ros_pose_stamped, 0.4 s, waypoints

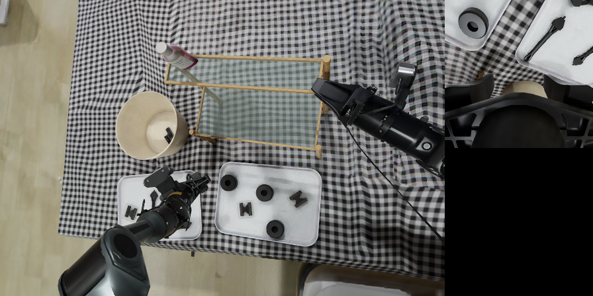R 483 223 367, 51 86 0, 0 1 100, 9. L 277 564 132, 29 26 -92, -58 81 4, 74. Camera 296 211 931, 11 31 -95, 8 -95 -30
right_pose: {position: {x: 0.4826, y: 0.2226, z: 0.3666}, orientation: {x: 0.185, y: 0.684, z: 0.680, w: 0.188}}
right_gripper: {position: 0.0090}
left_pose: {position: {x: 0.2770, y: 0.5637, z: 0.1321}, orientation: {x: -0.297, y: 0.933, z: 0.082, w: 0.184}}
left_gripper: {position: 0.0745}

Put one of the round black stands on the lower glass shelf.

right_pose: {position: {x: 0.4825, y: 0.2226, z: 0.3666}, orientation: {x: 0.184, y: 0.685, z: 0.680, w: 0.188}}
right_gripper: {position: 0.0000}
left_pose: {position: {x: 0.2420, y: 0.5420, z: 0.1127}, orientation: {x: -0.285, y: 0.928, z: 0.110, w: 0.212}}
left_gripper: {position: 0.0752}
